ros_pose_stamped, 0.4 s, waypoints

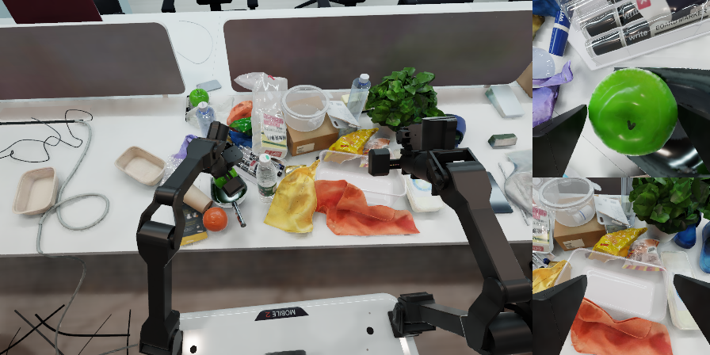R 355 -310 270, 74 -1 -67, -1 -100 0, 85. L 481 155 57, 31 -10 -95, -82 -54 -21, 86. Camera -80 45 876, 55 -3 -83, -8 -100 -2
right_pose: {position: {x: 0.3549, y: -0.3097, z: 0.2699}, orientation: {x: 0.915, y: -0.006, z: 0.403, w: 0.001}}
right_gripper: {position: 0.0855}
left_pose: {position: {x: 0.4814, y: 0.1550, z: 0.0566}, orientation: {x: -0.862, y: 0.481, z: -0.160, w: 0.033}}
left_gripper: {position: 0.0860}

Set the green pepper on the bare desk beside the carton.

right_pose: {position: {x: 0.3549, y: -0.3097, z: 0.2701}, orientation: {x: 0.915, y: -0.006, z: 0.404, w: 0.001}}
left_pose: {position: {x: 0.4854, y: 0.1540, z: 0.0444}, orientation: {x: -0.862, y: 0.480, z: -0.159, w: 0.033}}
left_gripper: {position: 0.0794}
